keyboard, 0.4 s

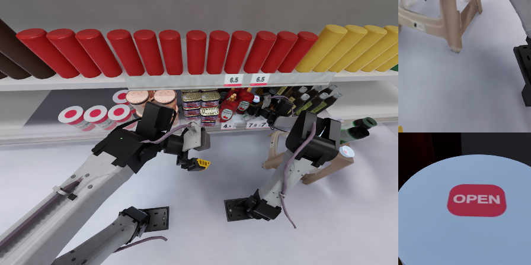R 365 528 506, -42 31 85, 90 2 43, 61. L 37 350 124, 90 43 -2, -1 -1 -100, 70. Camera 572, 3 87 48, 100 -4 0

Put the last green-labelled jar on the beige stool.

R> x2
